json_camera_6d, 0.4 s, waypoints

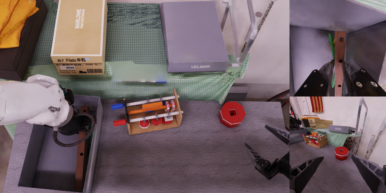R 328 126 918, -57 -54 61, 80 -54 27, 88. L -185 107 970, 22 38 90, 98 -9 -20, 22. Camera 876, 0 -44 -90
{"right": {"position": [0.328, 0.126, 0.918], "rotation": [-0.187, -0.643, -0.743, 0.799, -0.540, 0.265], "gripper": 0.088}, "left": {"position": [-0.185, 0.107, 0.970], "rotation": [-0.002, -0.921, 0.389, 0.976, -0.087, -0.202], "gripper": 0.022}}

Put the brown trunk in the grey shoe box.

{"right": {"position": [0.328, 0.126, 0.918], "rotation": [-0.187, -0.643, -0.743, 0.799, -0.540, 0.266], "gripper": 0.088}, "left": {"position": [-0.185, 0.108, 0.972], "rotation": [0.000, -0.922, 0.388, 0.975, -0.087, -0.207], "gripper": 0.033}}
